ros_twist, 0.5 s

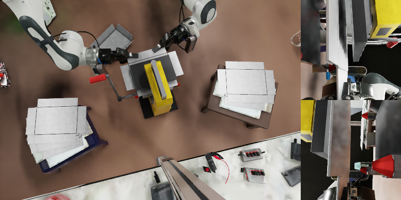R 470 -21 212, 23 97 3, 4 2 -100, 3. L 462 77 212, 39 -92 3, -6 1 100, 3. Camera 872 -43 1078, -20 5 -98, 23 97 0

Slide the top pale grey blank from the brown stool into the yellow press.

right_twist: {linear: {x: 0.005, y: 0.001, z: -0.002}, angular: {x: 0.01, y: -0.01, z: 0.00}}
right_gripper: {position: 0.000}
left_twist: {linear: {x: 0.006, y: 0.000, z: -0.002}, angular: {x: -0.01, y: 0.00, z: 0.00}}
left_gripper: {position: 0.000}
